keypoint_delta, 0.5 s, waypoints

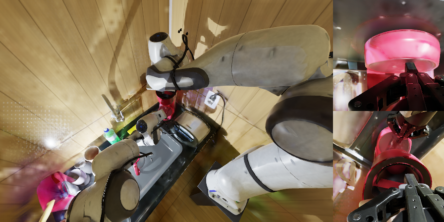R -21 515 546, 3 98 21, -99 1 10, 1. L -30 765 565, 30 63 72, -92 -1 39, 0. Camera 921, 0 79 61, 100 0 0

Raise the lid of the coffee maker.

R517472488501476564511476564 L500524494496510494504510490
